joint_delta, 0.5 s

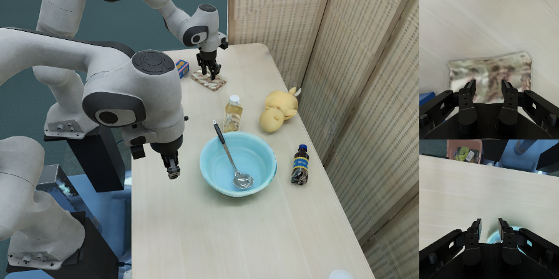R joints -5 -32 9 -147 5 115 123, 372 -223 307, 0 0 -100, -20 98 0, 30. L joints 10 30 11 -120 -9 151 -56, 546 464 30, 1 2 -100, 62 -78 -1, 45. Camera 418 -664 962, 7 62 -78, 99 -12 0

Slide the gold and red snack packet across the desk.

L557569497615491439562501
